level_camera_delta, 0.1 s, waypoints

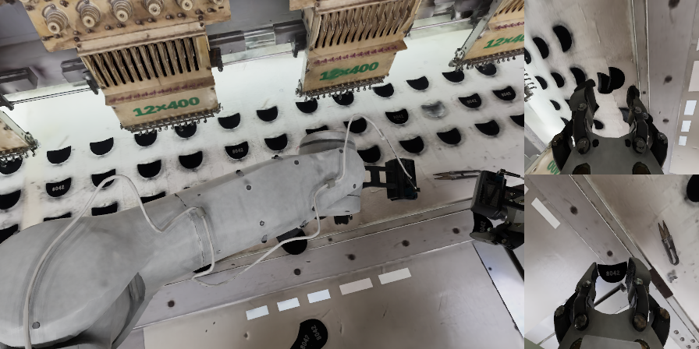R 407 636 230, -40 89 22, 42 -3 91, 50. L 158 629 277, 31 91 27, 2 27 -96, 52. Camera 697, 0 89 47, 100 0 0

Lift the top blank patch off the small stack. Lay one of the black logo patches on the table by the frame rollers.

R493505480499498500497 L500504499502501507501
